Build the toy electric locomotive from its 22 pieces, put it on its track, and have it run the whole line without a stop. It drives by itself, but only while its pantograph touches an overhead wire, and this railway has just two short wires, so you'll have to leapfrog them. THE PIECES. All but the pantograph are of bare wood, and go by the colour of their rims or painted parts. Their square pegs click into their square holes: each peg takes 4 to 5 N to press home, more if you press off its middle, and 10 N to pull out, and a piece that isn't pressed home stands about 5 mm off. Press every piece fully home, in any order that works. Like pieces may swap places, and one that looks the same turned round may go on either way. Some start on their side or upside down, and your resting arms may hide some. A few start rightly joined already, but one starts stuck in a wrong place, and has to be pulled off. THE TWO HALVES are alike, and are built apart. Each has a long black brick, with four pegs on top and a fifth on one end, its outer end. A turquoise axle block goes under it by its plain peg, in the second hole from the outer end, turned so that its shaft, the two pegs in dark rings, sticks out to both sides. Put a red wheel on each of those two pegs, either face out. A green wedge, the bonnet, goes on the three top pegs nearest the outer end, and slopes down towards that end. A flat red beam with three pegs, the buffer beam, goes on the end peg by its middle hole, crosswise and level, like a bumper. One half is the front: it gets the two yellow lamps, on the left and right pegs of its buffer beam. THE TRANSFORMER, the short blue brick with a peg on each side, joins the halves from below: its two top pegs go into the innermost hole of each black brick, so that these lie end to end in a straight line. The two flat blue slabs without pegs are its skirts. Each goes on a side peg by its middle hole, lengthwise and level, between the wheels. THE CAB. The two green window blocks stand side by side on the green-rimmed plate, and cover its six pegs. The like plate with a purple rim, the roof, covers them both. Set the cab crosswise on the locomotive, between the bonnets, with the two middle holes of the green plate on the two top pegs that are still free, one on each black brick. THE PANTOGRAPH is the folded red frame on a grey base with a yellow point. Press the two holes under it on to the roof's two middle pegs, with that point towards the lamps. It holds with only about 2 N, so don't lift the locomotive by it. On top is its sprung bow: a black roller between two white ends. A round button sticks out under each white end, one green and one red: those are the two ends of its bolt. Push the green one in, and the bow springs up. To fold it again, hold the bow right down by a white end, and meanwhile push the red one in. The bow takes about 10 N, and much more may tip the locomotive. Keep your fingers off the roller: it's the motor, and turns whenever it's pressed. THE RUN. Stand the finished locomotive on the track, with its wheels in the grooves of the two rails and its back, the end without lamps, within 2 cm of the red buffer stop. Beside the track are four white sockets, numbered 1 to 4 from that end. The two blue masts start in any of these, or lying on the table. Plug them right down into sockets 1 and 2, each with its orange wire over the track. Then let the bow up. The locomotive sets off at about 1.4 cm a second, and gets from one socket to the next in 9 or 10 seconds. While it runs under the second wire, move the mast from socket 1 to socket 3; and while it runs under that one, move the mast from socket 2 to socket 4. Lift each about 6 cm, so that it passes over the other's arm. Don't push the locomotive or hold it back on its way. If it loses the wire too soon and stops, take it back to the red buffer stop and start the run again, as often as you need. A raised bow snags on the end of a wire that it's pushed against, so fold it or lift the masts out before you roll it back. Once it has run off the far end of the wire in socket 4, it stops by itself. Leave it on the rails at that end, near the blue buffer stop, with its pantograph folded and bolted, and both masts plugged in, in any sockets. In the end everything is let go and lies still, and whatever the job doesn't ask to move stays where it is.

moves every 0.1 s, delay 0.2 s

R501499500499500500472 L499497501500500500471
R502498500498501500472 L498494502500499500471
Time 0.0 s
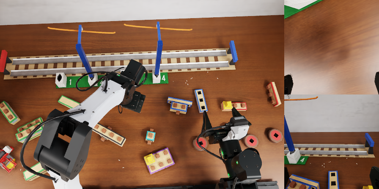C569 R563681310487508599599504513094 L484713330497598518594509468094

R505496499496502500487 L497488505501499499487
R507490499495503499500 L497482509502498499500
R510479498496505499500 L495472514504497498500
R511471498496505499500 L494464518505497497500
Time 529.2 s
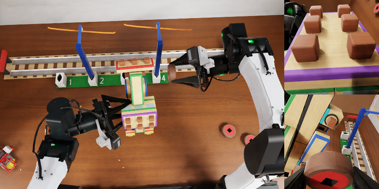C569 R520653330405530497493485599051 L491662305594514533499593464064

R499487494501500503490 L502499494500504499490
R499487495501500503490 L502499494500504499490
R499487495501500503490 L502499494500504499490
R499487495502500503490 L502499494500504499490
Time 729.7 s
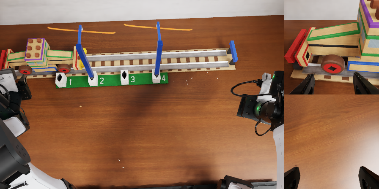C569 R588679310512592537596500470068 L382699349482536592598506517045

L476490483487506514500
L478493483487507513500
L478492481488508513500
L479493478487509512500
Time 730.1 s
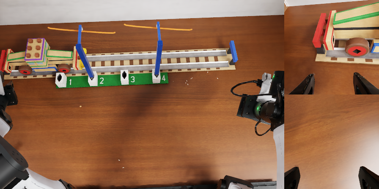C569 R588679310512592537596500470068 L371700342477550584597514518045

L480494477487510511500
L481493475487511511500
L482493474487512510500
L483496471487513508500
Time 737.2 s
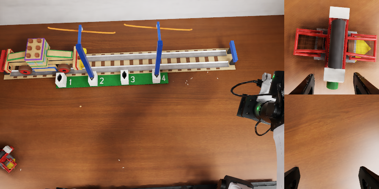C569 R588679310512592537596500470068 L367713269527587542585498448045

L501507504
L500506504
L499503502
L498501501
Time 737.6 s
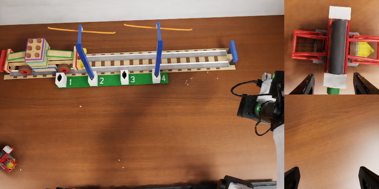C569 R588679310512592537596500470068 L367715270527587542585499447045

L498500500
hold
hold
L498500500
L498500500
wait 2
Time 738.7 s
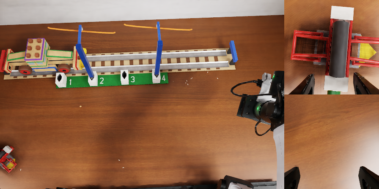C569 R588679310512592537596500470068 L367716270526587542585499448035

L499500500500501501476
L499500500500501501476
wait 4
L500496500501500501490
L500493500
L499486501503498501490
L498479501505496502490
L495473507504495503490
L489467512503494505490
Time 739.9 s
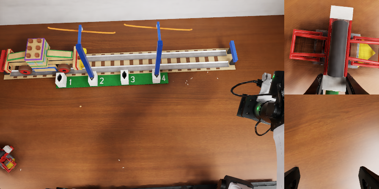C569 R588679310512592537596500470068 L368715270527587542586499448025

L482461523500493507490
L475457533498492510490
L473450544497491511490
L473445547496488512490
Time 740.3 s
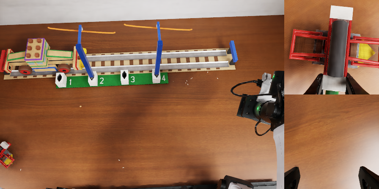C569 R588679310512592537596500470068 L366710274524587544587500451025

L476442549497486512490
L480439550498484512490
L486437549500483511490
L490435549502483511490
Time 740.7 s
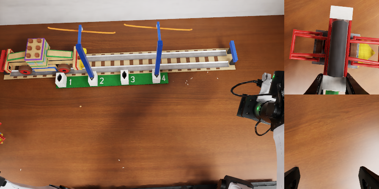C569 R588679310512592537596500470068 L360699292514590541590507456025

L496434548505482510490
L501433548506482510490
L506442542506483507490
L507450538506484505490
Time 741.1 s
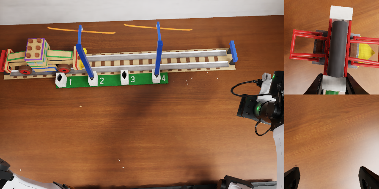C569 R588679310512592537596500470068 L360685310502590543593514467025

L508456534506485503490
L503463522505487503490
L506471523505488501490
L510477527504488500490
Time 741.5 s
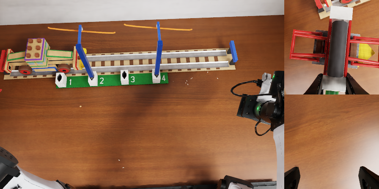C569 R588679310512592537596500470068 L365675324495589546596517477025

L513478534504487499490
L509480528503490500490
L508487526503489498490
L510491527502488497490
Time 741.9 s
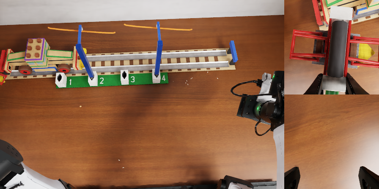C569 R588679310512592537596500470068 L371671333494588548598515485025

L514491531502487497490
L511489526502489498490
L512488525503489498490
L514488526503488498490
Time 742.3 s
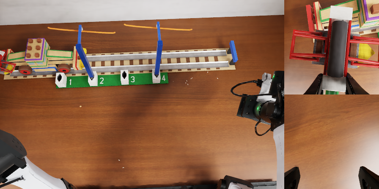C569 R588679310512592537596500470068 L377671343495588547599510492025

L517489529503487498490
L514489524503489499490
L514489523503489498490
L514487525504488498490
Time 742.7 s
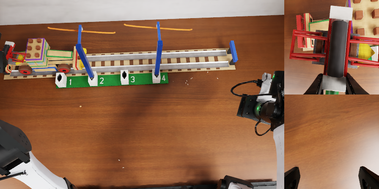C569 R588679310512592537596500470068 L385672351496588547600505499025

L515487526504488498490
L518490525504489498490
L515491521503490499490
L510491517503490500490
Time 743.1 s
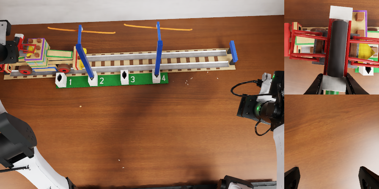C569 R588679310512592537596500470068 L393672359497588548600500507025

L502489513504491501490
L498492510504493502490
L495495508504494502490
L496499505502495502490
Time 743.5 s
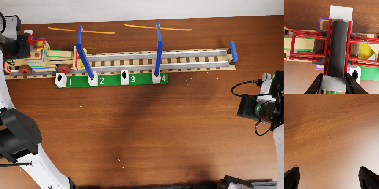C569 R588679310512592537596500470068 L399673363497588548599496512025

L499503502500496502490
L498504501500497502490
L496504501501497502490
L495503499501497502490
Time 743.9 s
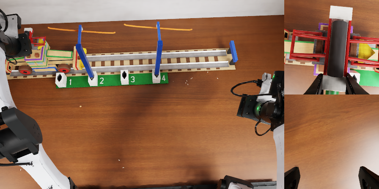C569 R588679310512592537596500470068 L400674365496587549599496515025

L495500498501497503490
L495495498501498503490
L495494498501498503490
L495494498501498503490
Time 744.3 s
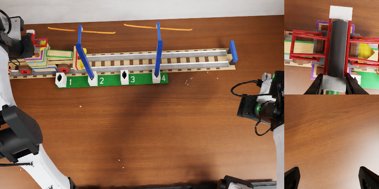C569 R588679310512592537596500470068 L400677366496587549599495515025

L495494498501498503490
L495494498501498503490
L495494498501498503490
L495494498501498503490
L496494498500498502490
L496494498500498502490
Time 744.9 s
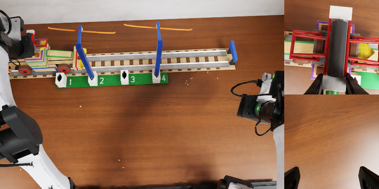C569 R588679310512592537596500470068 L400677366496587550599496515025

L496494498501498502490
L496493498501498502490
L496494498500498502490
L496494498500498502490
L494492497501497503490
L493490497501497504490
L494490497501497503490
L494490497501497503490
L496492498501498502490
L498493499
L498493499
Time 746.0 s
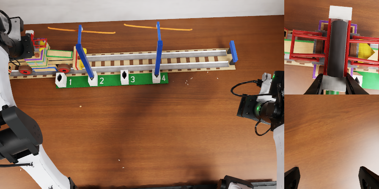C569 R588679310512592537596500470068 L399677366495587549599497516025

L498492499
L498492499
L498492499
L498492499
L498492499
L498492499
L497492499
L498492499
L498492500
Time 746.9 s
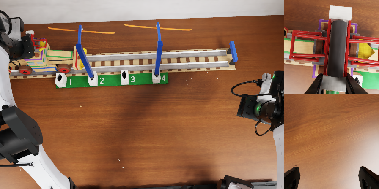C569 R588679310512592537596500470068 L399678365495587549599497517025

L498492500
L498492500
L498492500
L499493499501501501490
L499494499
L499495499501502502490
L500496499500503502490
L500496499500502502490
L500496499
L500496499
L500496499
L500496499
L500496499
L500496499
L500496499
L500496499
L499496499
L500496499
L500496499
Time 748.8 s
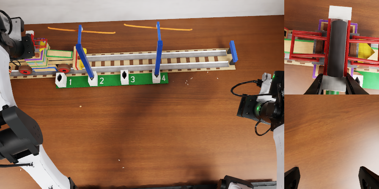C569 R588679310512592537596500470068 L399678365494587549599498516025

L500496499
L500496499
L500495499
L501495499
L501495500
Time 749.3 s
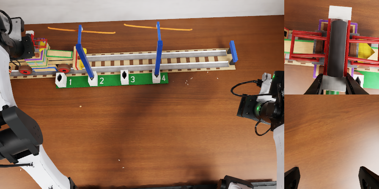C569 R588679310512592537596500470068 L399678365494587548599498516025

L501496500
L501496501
L501497501
L501497501
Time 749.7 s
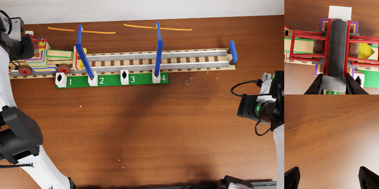C569 R588679310512592537596500470068 L399677365493587548599499516025

L501497501
L501497501
L501497501
L501497501
L501497501
L501497501
L501498501
L501498501
L501498501
L501499501
L501499501
L501499501
L501499501
L501498502
L501498502501501500490
L502498503
L502498503
L502497503
L501497503
L501497503
L501497503
L501497503
L501497503
L500497503
L500498502
hold
